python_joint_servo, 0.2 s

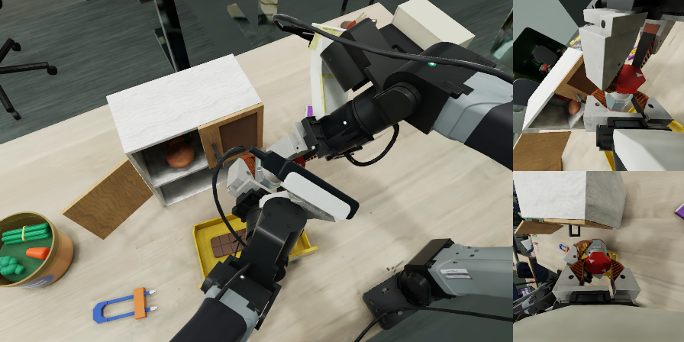R joints 11 73 65 -58 -25 17, 274 -115 182, 28 49 -82, 7 -87 -49, 63. L joints -59 91 37 28 -28 25, 298 -79 127, 81 -44 -38, -58 -58 -57, 63. Camera 66 58 659, 41 -21 -89, -46 -89 0
right.servo_j([0.190, 1.282, 1.143, -1.008, -0.442, 0.299])
right.gripper.move(0.063)
left.servo_j([-1.030, 1.593, 0.654, 0.489, -0.484, 0.436])
left.gripper.move(0.063)

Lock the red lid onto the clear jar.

right.servo_j([0.196, 1.284, 1.141, -0.996, -0.443, 0.301])
right.gripper.move(0.048)
left.servo_j([-1.030, 1.593, 0.653, 0.488, -0.480, 0.436])
left.gripper.move(0.048)
